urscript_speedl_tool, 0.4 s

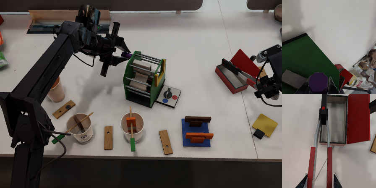R 342 588 433, -26 82 51, 90 1 44, 26. L -69 584 566, 60 72 35, 31 -61 73, 18. Camera 711, -3 82 57, 100 4 0

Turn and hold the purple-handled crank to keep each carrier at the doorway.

speedl(in_tool([-0.006, 0.019, -0.003, -0.07, -0.04, 0.07]), a=5) # right
rq_move(217) # right
speedl(in_tool([0.000, 0.000, 0.000, 0.00, 0.00, 0.00]), a=5) # left
rq_move(238) # left
